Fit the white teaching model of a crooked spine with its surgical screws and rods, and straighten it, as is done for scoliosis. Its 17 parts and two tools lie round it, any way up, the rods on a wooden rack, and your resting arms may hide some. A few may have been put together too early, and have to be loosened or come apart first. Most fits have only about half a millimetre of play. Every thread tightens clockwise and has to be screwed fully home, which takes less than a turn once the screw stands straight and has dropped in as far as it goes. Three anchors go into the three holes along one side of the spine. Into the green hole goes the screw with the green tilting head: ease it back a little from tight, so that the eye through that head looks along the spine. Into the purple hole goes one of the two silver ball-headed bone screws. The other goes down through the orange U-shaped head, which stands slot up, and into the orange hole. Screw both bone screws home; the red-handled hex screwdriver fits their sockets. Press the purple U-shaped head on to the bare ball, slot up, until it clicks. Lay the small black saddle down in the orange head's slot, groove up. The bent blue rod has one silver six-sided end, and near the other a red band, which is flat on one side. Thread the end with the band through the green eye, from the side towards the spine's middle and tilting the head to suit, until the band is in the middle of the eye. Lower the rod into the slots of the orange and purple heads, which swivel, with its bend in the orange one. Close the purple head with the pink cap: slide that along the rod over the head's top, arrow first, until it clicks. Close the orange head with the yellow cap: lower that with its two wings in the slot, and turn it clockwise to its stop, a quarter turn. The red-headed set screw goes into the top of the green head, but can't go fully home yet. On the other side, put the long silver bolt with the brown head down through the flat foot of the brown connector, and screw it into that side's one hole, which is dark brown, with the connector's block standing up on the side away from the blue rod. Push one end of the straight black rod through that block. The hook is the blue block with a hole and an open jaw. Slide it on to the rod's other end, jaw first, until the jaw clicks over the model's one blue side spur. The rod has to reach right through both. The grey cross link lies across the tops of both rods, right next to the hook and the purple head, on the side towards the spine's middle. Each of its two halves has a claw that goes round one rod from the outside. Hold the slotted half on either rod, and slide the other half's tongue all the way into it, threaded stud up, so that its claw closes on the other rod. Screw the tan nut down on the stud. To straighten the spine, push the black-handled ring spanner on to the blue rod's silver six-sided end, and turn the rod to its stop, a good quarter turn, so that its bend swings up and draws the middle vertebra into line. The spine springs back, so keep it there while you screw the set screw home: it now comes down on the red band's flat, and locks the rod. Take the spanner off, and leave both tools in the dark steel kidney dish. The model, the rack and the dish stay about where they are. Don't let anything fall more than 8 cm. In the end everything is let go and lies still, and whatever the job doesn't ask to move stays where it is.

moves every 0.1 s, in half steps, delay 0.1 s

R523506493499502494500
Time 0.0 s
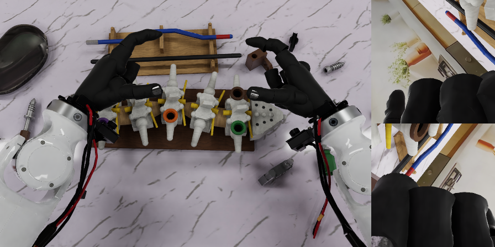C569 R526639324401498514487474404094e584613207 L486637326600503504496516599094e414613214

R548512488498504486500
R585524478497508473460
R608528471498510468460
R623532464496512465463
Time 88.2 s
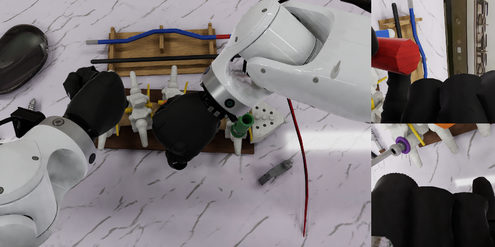C569 R496644300502599512591493540042e589574269 L458629311450578538566505575020e385586229

L500506498
L500506498
L498504498
L498504498
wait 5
L502496500
L502492498
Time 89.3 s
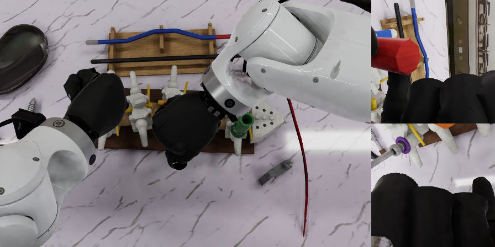C569 R496644300502599512591493540042e589574269 L458630311450578538566506575020e385586229

L502492498
L502494500
L502500502
L502506502
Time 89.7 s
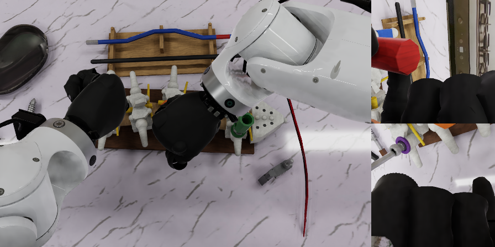C569 R496644300502599512591493540042e589574269 L458629311450578538566506575020e385586229

L502506500
hold
hold
hold
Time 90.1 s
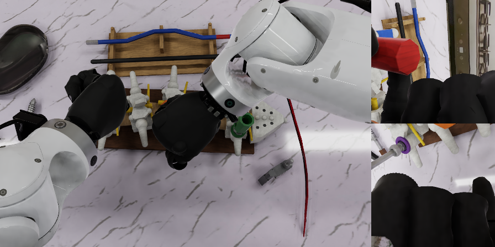C569 R496644300502599512591493540042e589574269 L458630311450578538566506575020e385586229

L502502500
L500502500
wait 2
L500502502500508500490
L498502502500516500490
L494500501500518500490
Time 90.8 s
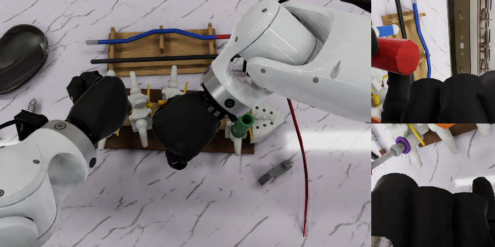C569 R496644300502599512591493540042e589574269 L459631311452578540569506572020e384585228

L494498503502520500490
L494498503502518500490
L494498503500516502490
L496496503500508502490
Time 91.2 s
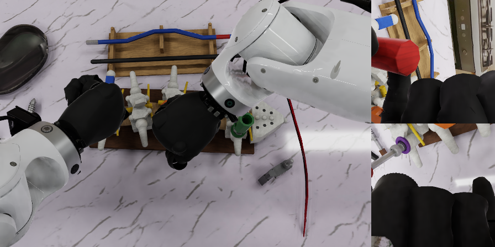C569 R496644300502599512591493540042e589574269 L459631310459579546579505562020e380578227

L496496503
L496498503
L496498503
L496498503
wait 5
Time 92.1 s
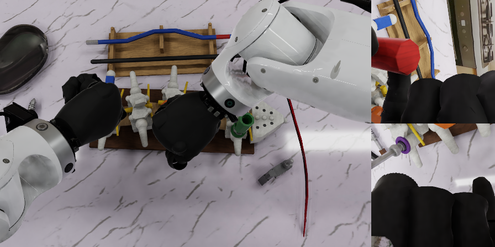C569 R496644300502599512591493540042e589574269 L458631311459578547580506560020e379576226

L500502500
L500504500
L502504500500516500490
L502504498500532500490
L498502500500540500490
L498500500500544500490
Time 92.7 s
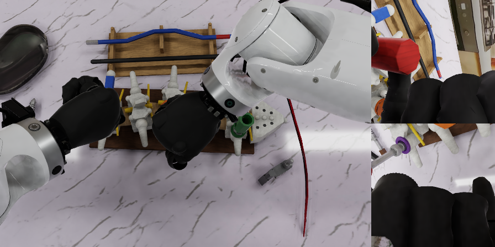C569 R496644300502599512591493540042e589574269 L458631311467578553588506547020e377572226

L496500500500544500490
L496500502502544500490
L496500502502544500490
L496500503500544500490
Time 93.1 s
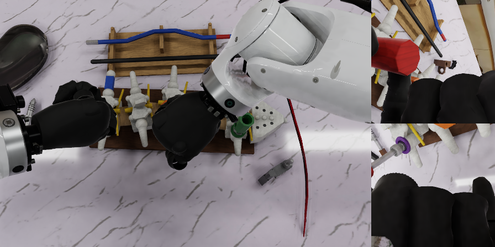C569 R496644300502599512591493540042e589574269 L459631310489578561599505511020e375566225

L496500503500544500490
L497500506500544500490
L499500506500544500490
L499500506502544500490
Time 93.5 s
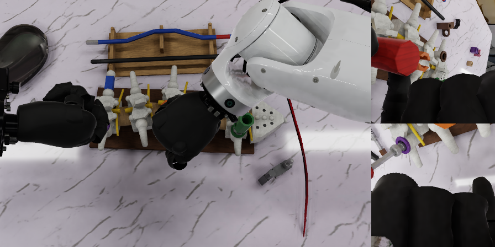C569 R496644300502599512591493540042e589574269 L458631310507579561598506481020e376567228

L499500506502544498490
L499500506500544498490
L501502506500542500490
L501502506500542500490
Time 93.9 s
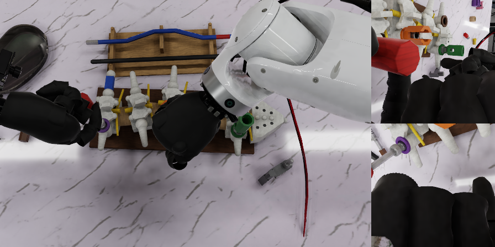C569 R496644300502599512591493540042e589574269 L458631309529578555585505447020e381573236

L502500504500534500490
L502500504500526500490
L503500504502514500490
L503500504e503492512
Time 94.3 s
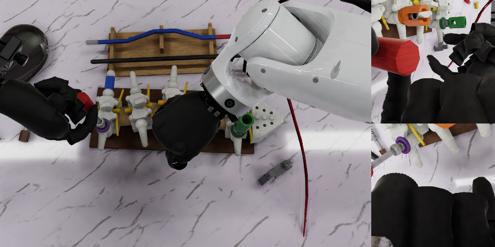C569 R496644300502599512591493540042e589574269 L458631310539578548573505432020e384575243

Le499490506
hold
hold
hold
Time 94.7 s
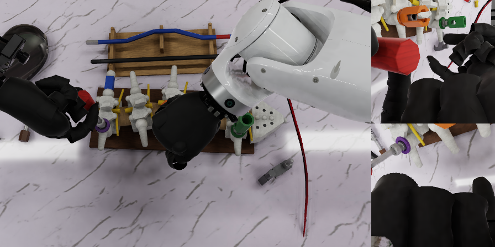C569 R496644300502599512591493540042e589574269 L458631310539578548573506432020e384574244

L500502498500488500490
L500502498500476500490
L499490494498482500490
L501480494498494500490
L502484498
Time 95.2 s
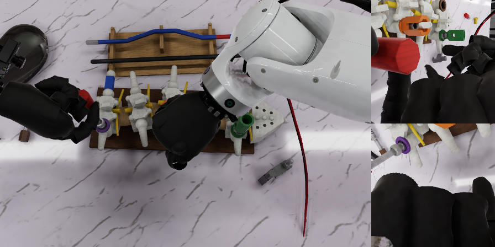C569 R496644300502599512591493540042e589574269 L458630310533578552581505441020e382573240

L502492498e496488503
L502498498500486500490e488480486
L502500498500470500490
L503502490498450500490
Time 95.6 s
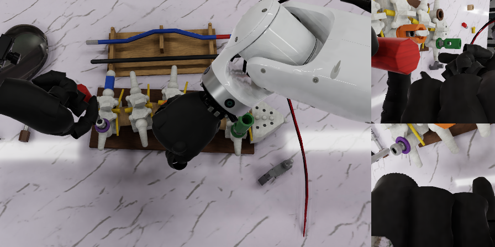C569 R496644300502599512591493540042e589574269 L458629312529578556585506448020e380570238

L501504488498436500490
L504504482498430500490
L506504481498428500490
L509502479498430500490
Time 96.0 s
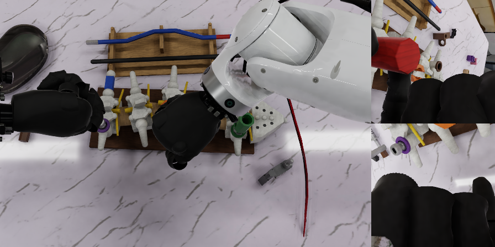C569 R496644300502599512591493540042e589574269 L457629313494577563600506503020e375564228

L511502479496428500490
L513504479496428498490
L518504482498428496490
L520504484498428496490
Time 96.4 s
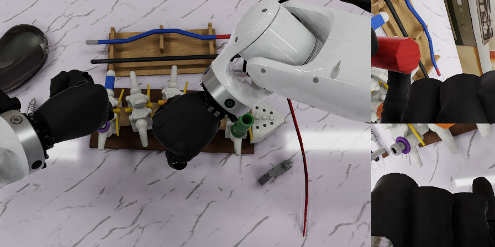C569 R496644300502599512591493540042e589574269 L455629313464577553586506551020e377568227

L522502486498428496490
L522502488498430496490
L521504490499430494490
L517504494498438496490e610602527
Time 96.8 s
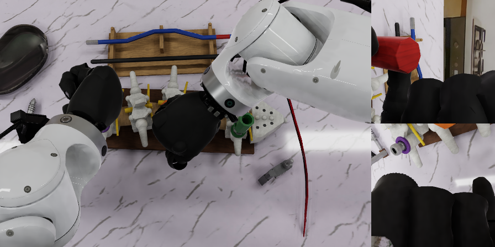C569 R496644300502599512591493540042e589574269 L455628311440577522540505591020e392592235

L517504496498448496490e603582518
L512504497498462496490
L510504499498474498490
L506502501498488498490
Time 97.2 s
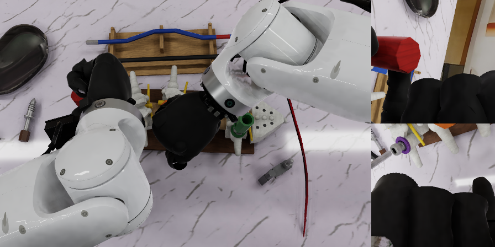C569 R496644300502599512591493540042e589574269 L457629310437578505514505599020e407604239

L506500503e513512491
Le507508489
L504502498
hold
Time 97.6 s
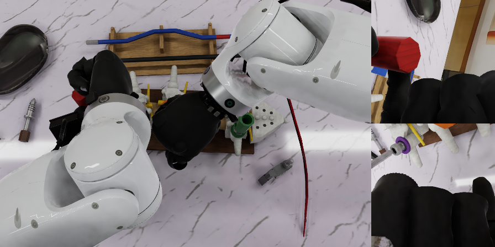C569 R496644300502599512591493540042e589574269 L457629311438578502510505599020e411607239

hold
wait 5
L498504498
L498508496
L498506498
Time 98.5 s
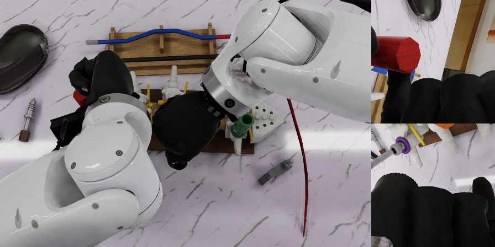C569 R496644300502599512591493540042e589574269 L457629310438578502511506599020e411607238

Le506508487
L498506500e508512481
L498512498
L496510498
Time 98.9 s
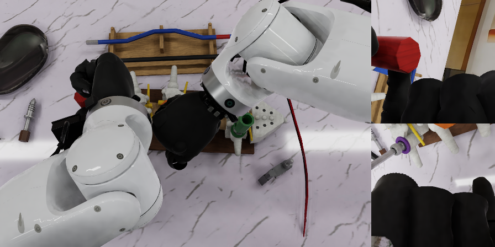C569 R496644300502599512591493540042e589574269 L457631310438578503511506599020e412608236

L496502500
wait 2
L498502500
L498504500
L498504502502516500490
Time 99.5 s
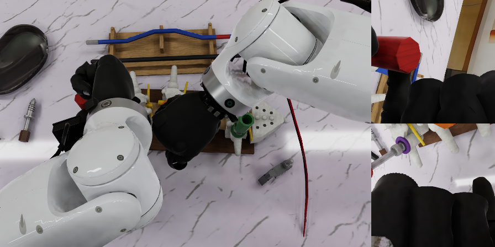C569 R496644300502599512591493540042e589574269 L457631310438579502511506599020e410607234

L498502502502532502490e456486465
L496500498500542502490e438472460
L497502496498544500490
L494500497500546502490
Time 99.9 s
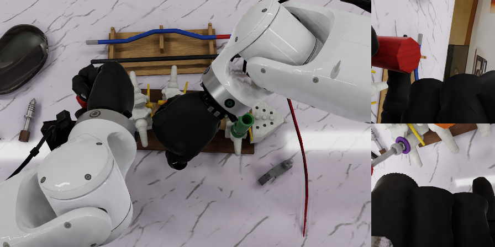C569 R496644300502599512591493540042e589574269 L458632311441579520538505592020e400602230

L494500497500546502490
L494500497500546502490
L494500499500546502490
L494500499500546502490
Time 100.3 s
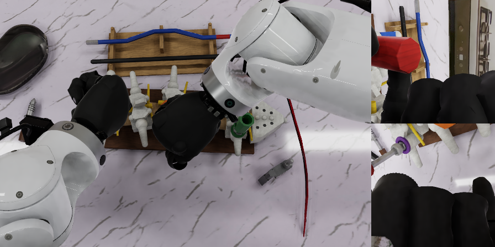C569 R496644300502599512591493540042e589574269 L458632310452578539567505574020e386588226

L492500501500546502490
L492500501500546502490
L489500505502546502490
L489500505502546502490
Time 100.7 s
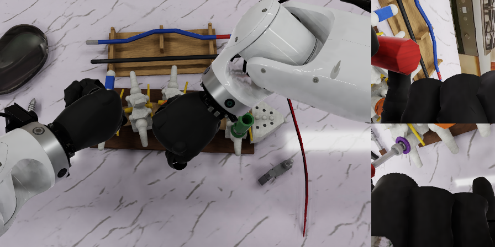C569 R496644300502599512591493540042e589574269 L459632310469579553589505545020e378574224

L489500507502544502490
L491500507502544502490
L491500507502544502490
L491500509500544500490
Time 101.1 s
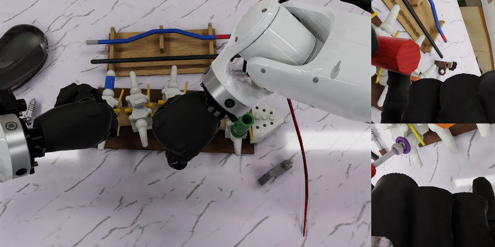C569 R496644300502599512591493540042e589574269 L459632309488578561599505512020e375567224

L491500509500544500490
L493500509502544502490
L495500509502544500490
L495500509502536500490
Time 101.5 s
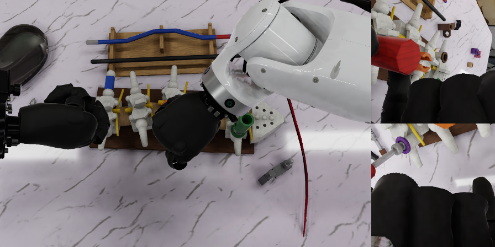C569 R496644300502599512591493540042e589574269 L458632309507578562598505482020e376568227

L497500510502526500490
L497500508500512500490
L497500508
L498500504
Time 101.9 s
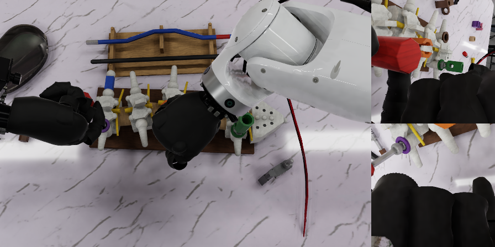C569 R496644300502599512591493540042e589574269 L458632310517578560594505467020e378571231

hold
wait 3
L498500502500516500490
L498500500500532500490
L500500502500530500490
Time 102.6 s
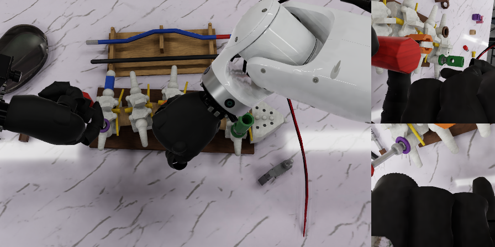C569 R496644300502599512591493540042e589574269 L458632310522578558591505459020e379572232

L500500502502526500490
L500500502502514500490
hold
hold
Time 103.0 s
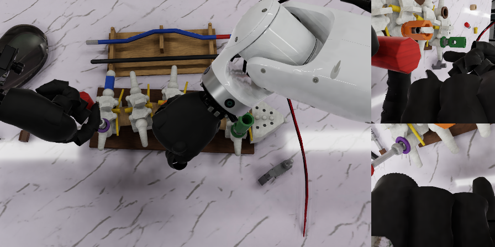C569 R496644300502599512591493540042e589574269 L458632310530578555584505447020e381575237

hold
L500502502500514500490
L500502500500528500490
L500502502500528500490
L500502502500524500490
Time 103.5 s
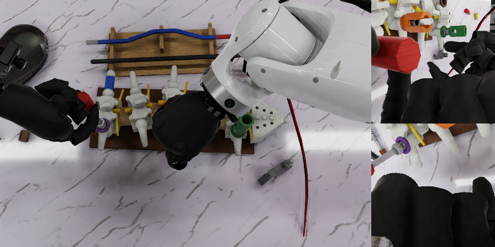C569 R496644300502599512591493540042e589574269 L458632310538578550576505435020e384576241

L500502500500514500490e507488525
Le501486512
hold
hold
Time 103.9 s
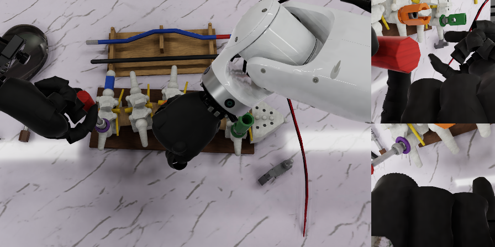C569 R496644300502599512591493540042e589574269 L458632310541578548572505430020e385575244

hold
L500502498500488502490
L500500498500474502490
L498490496500480500490
L497478496498494500490
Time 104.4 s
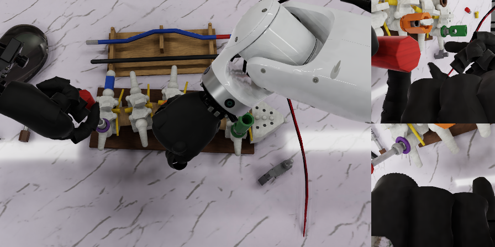C569 R496644300502599512591493540042e589574269 L458632310535578552579506438020e383574242

L500480498e494482501
L504488500e496486503
L502498498500486500490
L504496498500470498490
